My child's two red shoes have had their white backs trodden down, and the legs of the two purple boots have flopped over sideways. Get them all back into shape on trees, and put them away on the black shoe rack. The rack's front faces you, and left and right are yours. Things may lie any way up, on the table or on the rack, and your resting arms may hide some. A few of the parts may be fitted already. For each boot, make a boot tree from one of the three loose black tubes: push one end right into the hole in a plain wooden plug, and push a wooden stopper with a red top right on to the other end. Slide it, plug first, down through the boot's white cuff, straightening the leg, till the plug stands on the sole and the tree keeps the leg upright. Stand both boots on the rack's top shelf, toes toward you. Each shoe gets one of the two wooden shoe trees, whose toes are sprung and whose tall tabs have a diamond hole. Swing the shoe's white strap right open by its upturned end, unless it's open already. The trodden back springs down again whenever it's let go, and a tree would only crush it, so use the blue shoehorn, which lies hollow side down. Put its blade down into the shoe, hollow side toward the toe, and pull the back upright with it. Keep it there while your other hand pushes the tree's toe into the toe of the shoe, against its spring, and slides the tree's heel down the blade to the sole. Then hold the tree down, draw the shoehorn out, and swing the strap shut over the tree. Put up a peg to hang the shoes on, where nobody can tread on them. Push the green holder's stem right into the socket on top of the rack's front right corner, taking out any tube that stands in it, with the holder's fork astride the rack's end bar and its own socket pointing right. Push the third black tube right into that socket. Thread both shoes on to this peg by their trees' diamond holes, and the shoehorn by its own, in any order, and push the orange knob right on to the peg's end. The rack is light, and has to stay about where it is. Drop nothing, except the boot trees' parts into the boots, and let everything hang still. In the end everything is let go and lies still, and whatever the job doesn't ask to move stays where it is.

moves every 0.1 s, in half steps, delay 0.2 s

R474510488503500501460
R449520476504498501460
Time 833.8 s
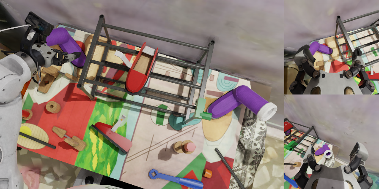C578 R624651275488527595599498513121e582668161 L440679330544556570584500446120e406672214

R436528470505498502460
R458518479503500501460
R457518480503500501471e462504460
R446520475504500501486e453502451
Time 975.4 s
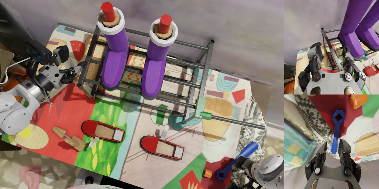C578 R595731229500600503434498575037e595588223 L450674315559527576580487442062e361605236

R485498493509502490500 L458536490495494504500
R486500497514504484500 L451544488493494505500
R477502489513504483500 L441554485491492505500
R482502492507502489500 L461536491495494504500
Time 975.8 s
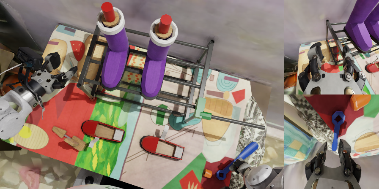C578 R593730228511599512436498577037e595589224 L441682313555532577583486446062e360604234

R482502492507500491500 L462538490495496504500
R487500498513502483500 L454546489495496504500
R478502491513502483500 L446558485494494506500
R481504490507500491500e505530502 L464540489498496505500
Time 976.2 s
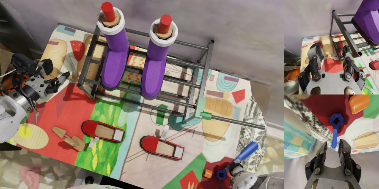C578 R592730228521596519437499577038e595593225 L434689311553535578585486449062e360604233

R484504491507502491500e507534502 L468540488498498505500
R486502497513504483500 L459550487498496507500
R478504491513502483500 L452562483496496508500
R480504490507500491500 L467544486496498506500
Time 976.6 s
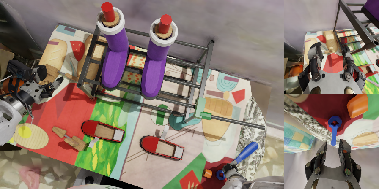C578 R589730228534590527438499579038e595600227 L425699309548538579587488452062e360606235

R489504493 L466542489496498508500
L460550489498496507500
L452562483497496510500
L469544486498498507500e504520505
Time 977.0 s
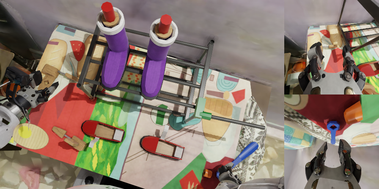C578 R587730227537588530438499578038e594606228 L418706307545541579588491454062e361608238

L468542488498498505500e503522501
L459550485498496507500
L453558483497496510500
L470542487496498506500
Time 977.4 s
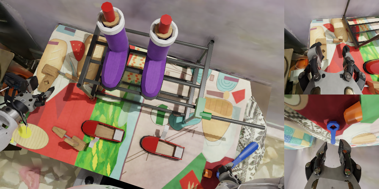C578 R587730227537588530438499579038e594606228 L411716304542544580590494456062e363612240

L473534491498498505500
L474532492
L477532489498498505500
L480526492
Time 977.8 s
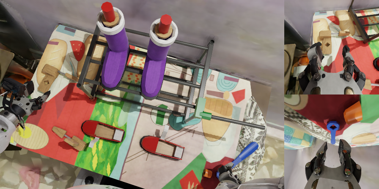C578 R587730227537588530438499579038e594606228 L405724302538546580591497458062e364616242

L485520495
L487516494499500503500
L489514493
L490512495
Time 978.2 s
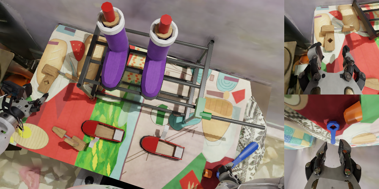C578 R587730227537588530438499579038e594606228 L401729301537548580591498459062e366619243

L490512497501498502500
L490512497
L492512496
L495506498
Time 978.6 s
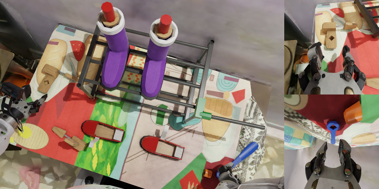C578 R587730227537588530438499579038e594606228 L399731301535548580592499460062e366621244

L497502499
L499502498
hold
R503516503 L505510513499500503500
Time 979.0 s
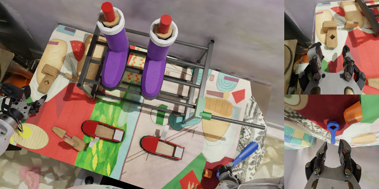C578 R587730227537588530438499579038e594607229 L399731300535548580592499460062e367622244

R509528507 L509516524
R509530507 L513514529
R508526505 L511512524
R506522504 L509510518
R506516504 L507508514
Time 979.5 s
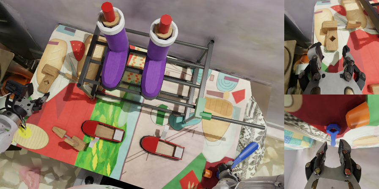C578 R589735228538588530438499579038e594610229 L400735305535549580592500460062e369624246

R504512505 L504506511
R504512505 L504506511
R504512505 L505506513
R504512505 L507506512
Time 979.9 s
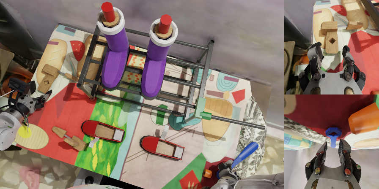C578 R590738229538588530438499579038e594612229 L401736307535549580592500460062e370626247

R503510503 L504504511
R501506502 L503502508
L501500504
hold
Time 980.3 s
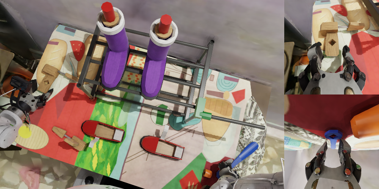C578 R591740229538588530438499579038e594613229 L402737308535549580592500460062e371627248

hold
hold
R500500500498500501463 L501500502500500500460
R500500500498500501463 L500500500500500500460
R501498502499500498476 L500500500500500500460
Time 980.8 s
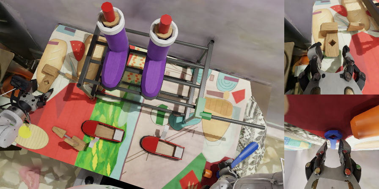C578 R590740229537588530438499579025e593613229 L402737309535549580592500460049e371627248

R501498502499500498483 L500500500500500500460
R501500502500500500483 L500500500500500500460
R502500499500500500483 L500500500500500500460
hold
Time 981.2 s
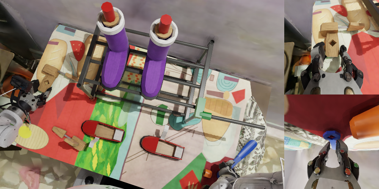C578 R590740229538588530438500579018e593613229 L402737309535549580592500460045e371627248

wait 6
L502474499499504504490
L502450499498506507490
L502446499499514515490
L509456495498522524490
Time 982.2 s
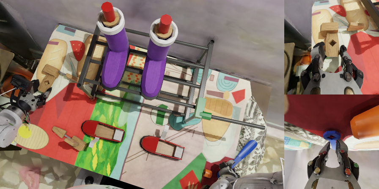C578 R590740229538588530438500579018e593613229 L403734308535551579591502458045e369624247

L509462497499526528490
L510464498499526526490
L508466497499524526490
L509464497499524526490
